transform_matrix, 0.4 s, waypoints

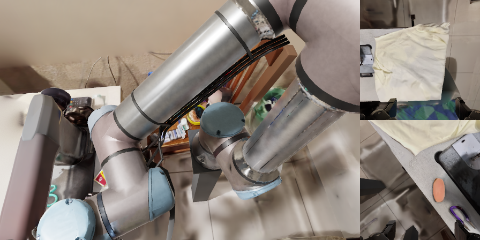R 307 -19 108, 2 3 -100, 79 -62 0, 87. L 376 337 413, 46 1 -89, 2 100 3, 87. Camera 142 14 765, -4 -49 -87, -99 10 -1
right matrix: 0.616 0.787 0.024 0.307 0.787 -0.617 0.030 -0.019 0.039 0.000 -0.999 0.108; gripper: 0.087
left matrix: -0.888 0.022 0.460 0.376 0.031 0.999 0.012 0.337 -0.459 0.025 -0.888 0.413; gripper: 0.087

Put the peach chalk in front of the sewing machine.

right matrix: 0.618 0.786 0.024 0.297 0.785 -0.618 0.030 -0.020 0.039 0.000 -0.999 0.130; gripper: 0.088
